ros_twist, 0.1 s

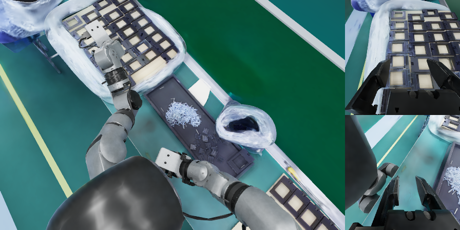R 105 69 86, -38 62 -69, 85 52 1, 34. L 176 546 101, -1 78 -63, 100 2 1, 78. Camera 107 16 663, 19 25 -95, 80 -61 0

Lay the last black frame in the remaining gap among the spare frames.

right_twist: {linear: {x: 0.000, y: 0.000, z: 0.000}, angular: {x: 0.00, y: 0.00, z: 0.00}}
right_gripper: {position: 0.035}
left_twist: {linear: {x: 0.013, y: 0.019, z: 0.015}, angular: {x: 0.19, y: -0.21, z: -0.33}}
left_gripper: {position: 0.079}
